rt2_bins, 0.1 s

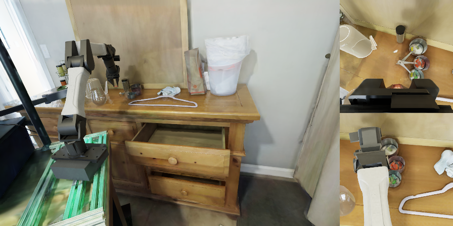R 544 93 109, 54 20 -82, 26 -96 -6, 21. Camera -425 -466 385, 88 20 -44, 17 -98 -10

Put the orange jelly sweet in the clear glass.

0 124 136 130 129 131 131 195
